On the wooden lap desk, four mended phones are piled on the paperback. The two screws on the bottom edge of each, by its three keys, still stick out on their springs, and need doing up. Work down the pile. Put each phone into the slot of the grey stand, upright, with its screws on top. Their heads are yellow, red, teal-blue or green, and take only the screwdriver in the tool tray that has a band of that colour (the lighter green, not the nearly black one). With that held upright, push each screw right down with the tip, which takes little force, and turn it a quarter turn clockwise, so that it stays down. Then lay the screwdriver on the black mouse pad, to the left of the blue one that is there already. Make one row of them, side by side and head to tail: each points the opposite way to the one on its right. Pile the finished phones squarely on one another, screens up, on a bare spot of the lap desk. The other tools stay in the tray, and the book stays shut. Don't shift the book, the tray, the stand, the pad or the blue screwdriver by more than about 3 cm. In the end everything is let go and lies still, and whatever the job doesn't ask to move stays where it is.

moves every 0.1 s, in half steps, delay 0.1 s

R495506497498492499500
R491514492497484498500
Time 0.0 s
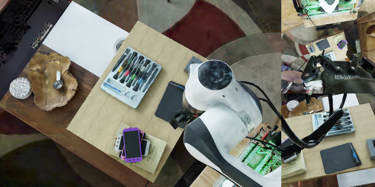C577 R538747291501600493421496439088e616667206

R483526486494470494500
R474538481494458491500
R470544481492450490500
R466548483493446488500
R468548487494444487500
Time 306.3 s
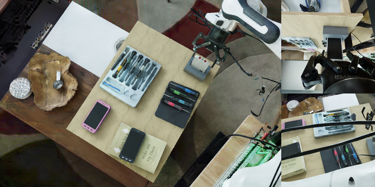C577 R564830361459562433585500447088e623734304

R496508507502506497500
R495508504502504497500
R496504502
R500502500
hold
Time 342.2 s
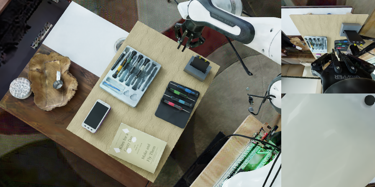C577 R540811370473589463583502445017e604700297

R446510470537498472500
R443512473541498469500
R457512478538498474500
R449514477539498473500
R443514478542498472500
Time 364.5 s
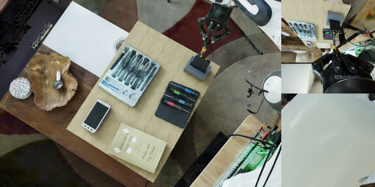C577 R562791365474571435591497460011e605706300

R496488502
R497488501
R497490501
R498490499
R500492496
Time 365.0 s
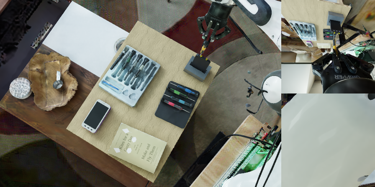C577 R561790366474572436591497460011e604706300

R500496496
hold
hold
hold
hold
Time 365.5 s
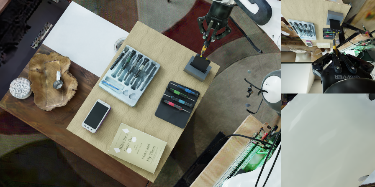C577 R562789365474571435592497460011e604706300

hold
hold
hold
hold
hold
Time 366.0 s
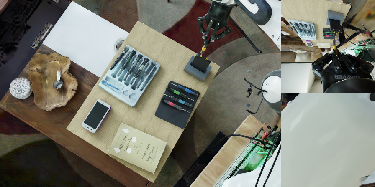C577 R561789365474571435591497460011e604707301

R505500503
R510500506
R510502506
R508504505
R507504504
R506506502
R506504502
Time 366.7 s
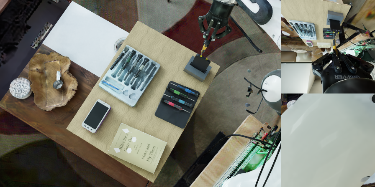C577 R562789366473571435591497459011e605707301

R504504500
R504502500
R504502500
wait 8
R500502500
hold
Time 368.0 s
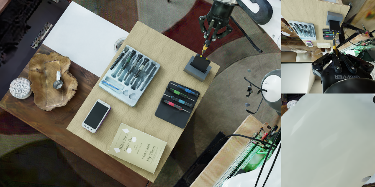C577 R563790366473571435591497459011e605708301

R498504499
R498504499
R498506499
R500506500
R500508500
R498508499
R498510499
R498510499
R498508499
R497508501
R497506501
R497506501
R499506502
R499506502
R499504502
R499504502
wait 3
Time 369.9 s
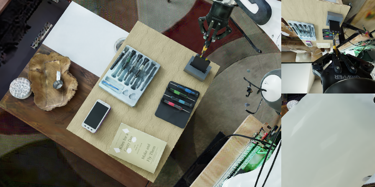C577 R562791366474571434591496460011e605708301

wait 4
R500500500
R500502500
R500504500
R500504500
R501508498
R501512498
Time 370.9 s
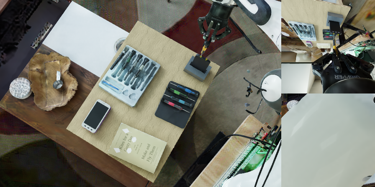C577 R562792366474571435591497459011e605708301

R504510498499504502490
R503508499499508502490
R504508498499516502490
R502508497499526502490
R502508497499534502490
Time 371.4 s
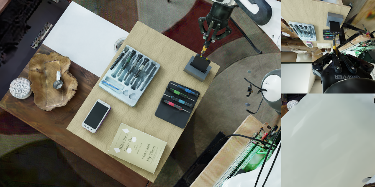C577 R562792366472571435590497457011e606708301

R500508496500538500490
R500508496500540500490
R499508494498542499490
R499508494499542497490
R497508493499542497490
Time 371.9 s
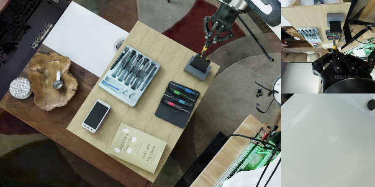C577 R563792366458570442580498440011e611702297

R497506493499542497490
R497506493499542497490
R497506493499540497490
R495506492499540497490
R495506492499542497490
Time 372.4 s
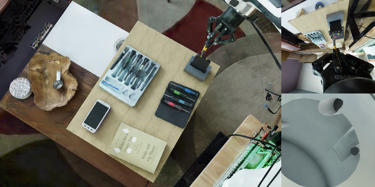C577 R564792366447570453564498424011e614694291

R495506492499542497490
R495506492498542499490
R495506492498540499490
R495506492498540499490
R494506491499540497490
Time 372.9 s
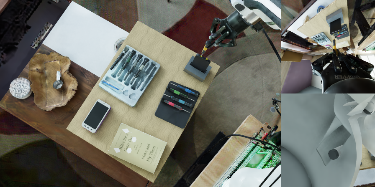C577 R564792366437570466546498411011e615687284

R494506491499542497490
R494506491499542497490
R494506491498542499490
R494506491498540499490
R494506491497540498490
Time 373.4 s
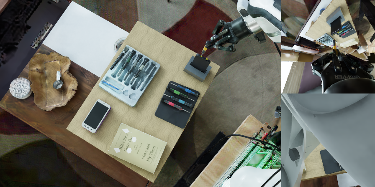C577 R564792366431570482524498403011e614681277

R494506491497540498490
R494506491497540498490
R494506491497540498490
R494506491497540498490
R495506490498542499490
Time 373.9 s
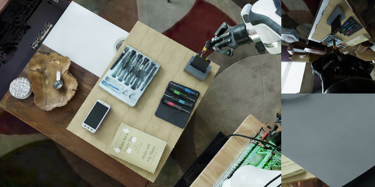C577 R564792366429570497502498400011e611675271

R495506490498542499490
R495506490497540501490
R495506490497538498490
R495506490496538500490
R494504491496538500490
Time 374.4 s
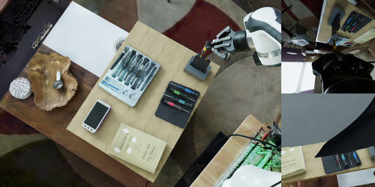C577 R564792365430570514479498402011e606671265

R494504491497540501490
R494504491497538501490
R494504491497536501490
R494502491497528501490
R495502492497522501490
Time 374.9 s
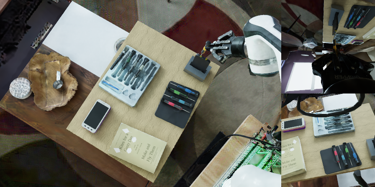C577 R564792365435571529457498410011e601668260

R494496494497514501490
R494492494497510501490
R493486496499506502490
R492480497498506503490
R492478497498506503490
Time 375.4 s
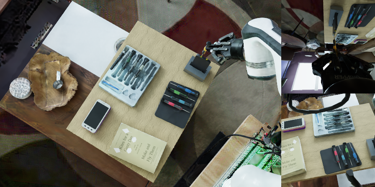C577 R564792364438571533452499412011e599667258

R489476498498506503490
R489478498498506503490
R489480498497506505490
R488484500497504505490
R487484501497504505490
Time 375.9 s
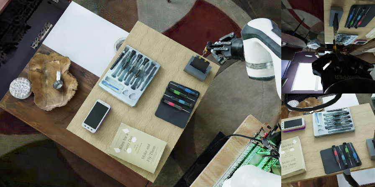C577 R565791364439572533452500412011e597666256

R487486501496504507490
R487486501496504507490
R486486500498504506490
R487488501
R490490501
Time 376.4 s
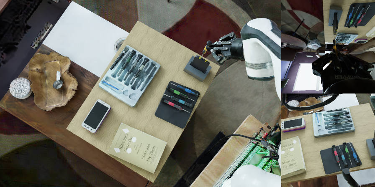C577 R564790364439572534450498413011e597666256

R496494500
R498498499
hold
hold
hold
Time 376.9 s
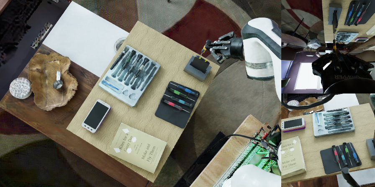C577 R563789364438571534450497414011e596666255

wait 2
R498500499500490500490
R499498497500482500490
R503498499501466498490
R508498503501454498490
R511498509503448499490
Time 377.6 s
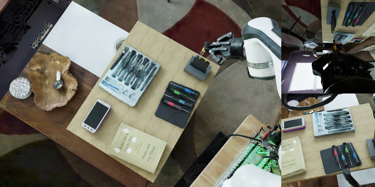C577 R562788362435571527458497409011e597666256

R510502514502446501490
R511508516501444503490
R509510515501442503490
R510512518502442504490
R509512520502440504490
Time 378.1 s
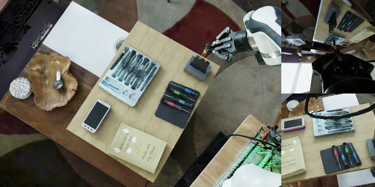C577 R563786360430571504491497400011e604669261

R509512520502440504490
R508514521501440503490
R508516521502442501490
R506518520502442501490
R506518520502440501490
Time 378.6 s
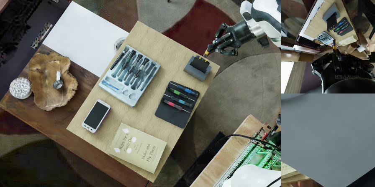C577 R564785359432571479527497404011e612676271

R508520521502440501490
R509522523502440501490
R511522524502442501490
R513524525502442501490
R513524525500442500490
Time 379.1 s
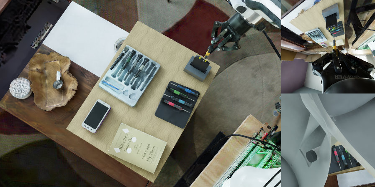C577 R565785358444570456560498420011e615684281

R512526526500440500490
R510528525500440500490
R509528527502446501490e466578571
R509530527503452499490e463572564
R509530527501462498490
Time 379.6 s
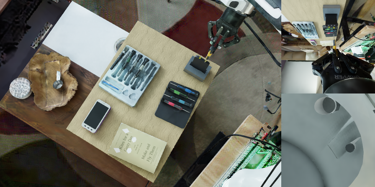C577 R566785358462570439584499446011e613694290

R510528525501470498490
R510532525501482498490
R509536523501488498490
R510534521502494497490
R509530520502494497490
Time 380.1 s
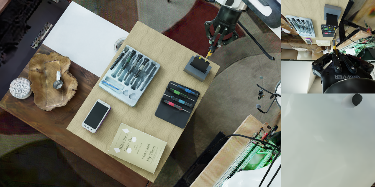C577 R566786359469569435590500457011e610698295

R507528519502494497490
R505526518502494497490
R505526518502494497490
R503522514
R501516510
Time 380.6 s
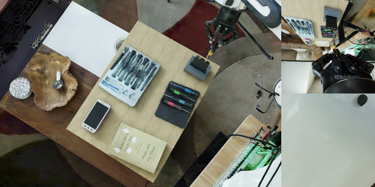C577 R567788360471570435591499459011e609700296

R501508506
hold
R502496501
R503496499
R501496498
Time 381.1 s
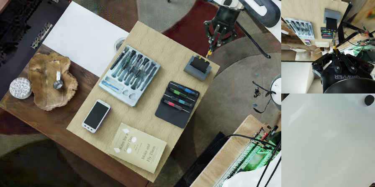C577 R567790361472570435592499460011e608702297

R499498497
R500498496
R499498497
R499498497
R499498497
R499498497
R499500497
R501500498
hold
hold
R502502497
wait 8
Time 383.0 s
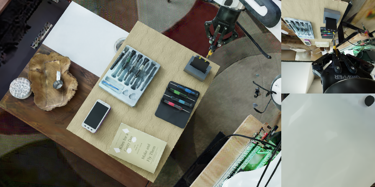C577 R567790361472570434592499460011e609702297

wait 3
R498502503
R498502503
R498502503
R498502503
R498504503
R498504503
R498504503
R499506502
R499506502
R499506502
R499506502
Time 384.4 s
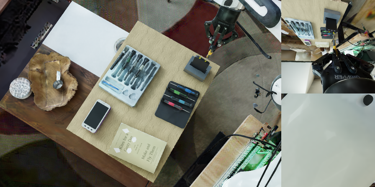C577 R567790361472570435592499460011e609702297

R499506502
R499508502e512510503
R500508500e512512503
R499508502
R501508503
R498506503
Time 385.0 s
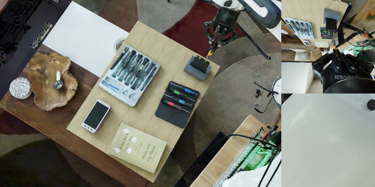C577 R567790361473571435592499461011e609702297

R498506503
R498506503
R498506503
R498504503
R498504503
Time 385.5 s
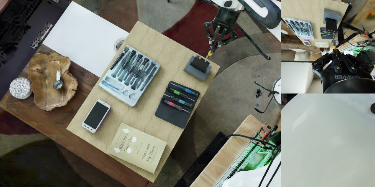C577 R567791361472570435592500461011e610702297

R500502504
R500500504
R500498504
R500498504
hold
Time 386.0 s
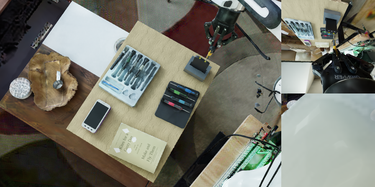C577 R567791361472570435591499460011e610703297

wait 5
R499500497
R501502498
R501504498
R501506498
R501510498
R504512498
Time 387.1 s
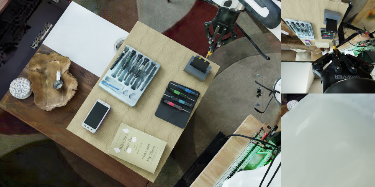C577 R567792361472570435591499459011e611704298

R504510498500504500490
R504510498501508498490
R506508499501516498490
R504506498500524500490
R506506494502532501490
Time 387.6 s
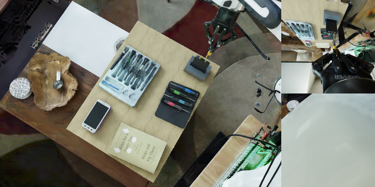C577 R567792362470570435590498457011e611704298

R504506490502536501490
R503506488502540501490
R499506483502540501490
R497506482502540501490
R499506480503538499490
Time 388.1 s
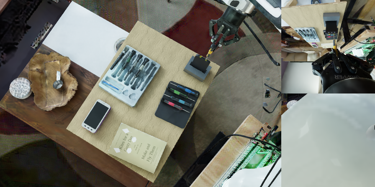C577 R568792363457569442579498439011e616700294

R497506479503538499490
R497506479503540499490
R497506479503540499490
R500508478502540497490
R501508477502540497490
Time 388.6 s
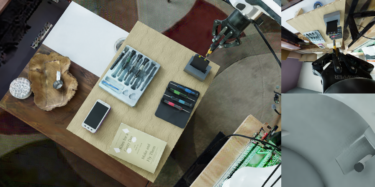C577 R568792363445569453564499423011e619693288

R502508475502540497490
R503508476502542497490
R505508474500542496490
R507510474500542496490
R507510474500540496490
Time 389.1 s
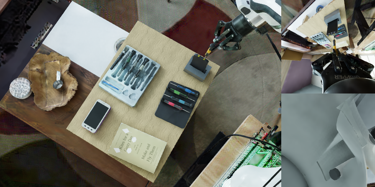C577 R567792363436569467545499411011e619686281

R507510474500540496490
R507508474500542496490
R507510474500542496490
R508510472500542496490
R511510471499542494490
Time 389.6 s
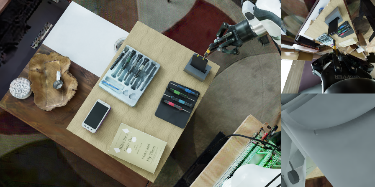C577 R567792363429568482525500403011e618680275

R512510470500542493490
R514510471500542493490
R515510469498542492490
R518512469498542492490
R519512470498542492490
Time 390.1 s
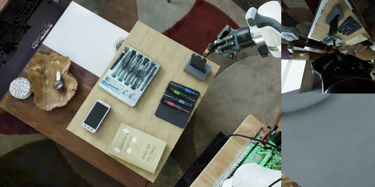C577 R566791363426568498503500400011e614675269

R520512468498542492490
R522512469498542492490
R523512467498542492490
R526512467498542492490
R526512467498542492490
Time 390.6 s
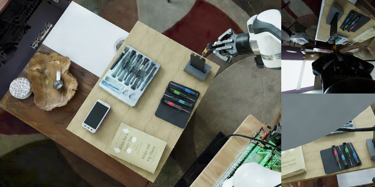C577 R565791363427567514480499402011e608670263

R529514466498540489490
R530514467498538489490
R530512467499538490490
R531512470499532490490
R533512471499526490490
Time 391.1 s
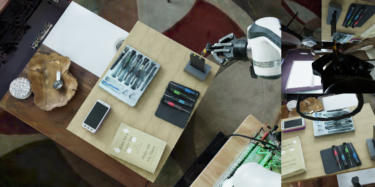C577 R564791362432567528459497409011e602667258

R533508471499518490490
R533504474499514490490
R532498476499510490490
R531494477499510490490
R528494478498510492490
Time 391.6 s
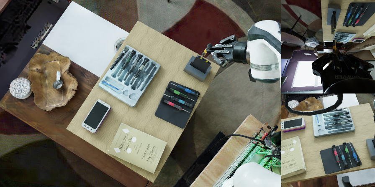C577 R564790361434568532454498411011e598666255

R527494477497510493490
R526498474499508494490
R524502473498508496490
R524506473498508496490
R523506475498508496490
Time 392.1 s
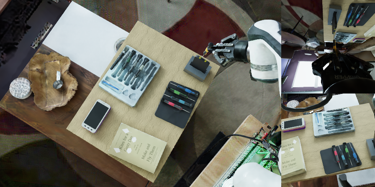C577 R565788362436569533453499412011e596665253

R523506475498508496490
R522506476498508496490
R521504478498506496490
R519502486
R513500491
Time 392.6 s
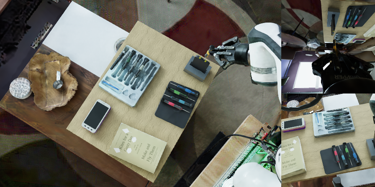C577 R567789359438570534451499413011e595664252

R506498499
hold
R496498502
R496500502
hold
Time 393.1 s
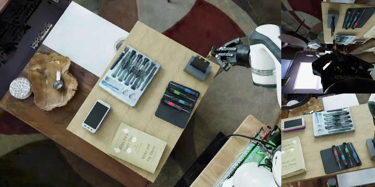C577 R568789358439571535450499413011e593664250

hold
R498500503
R498500503
R500500504
R500500504
R497486505498496496490
R494470506495492492490
R488464507490480482490
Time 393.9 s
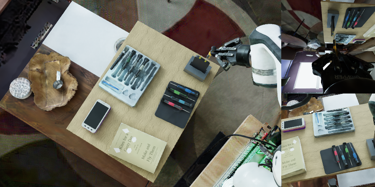C577 R568788358438571534451499413011e593664250

R484462506487472473490
R481470504487466465490
R475478505489462462490
R472486503489460462490
R472492503490460463490
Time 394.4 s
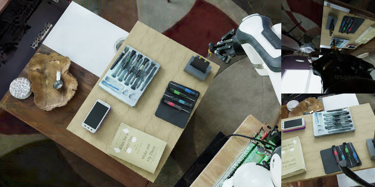C577 R566783359447583517468498405011e592664250

R472498506494458465490
R473502509495458466490
R470506509497456467490
R469506511498456470490
R467508510499456471490
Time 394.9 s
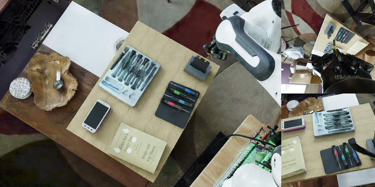C577 R563783358467594501494499400011e593665252

R467508510502456471490
R466508509504454472490
R465508506506452473490
R465508503507452474490
R465510503509452475490
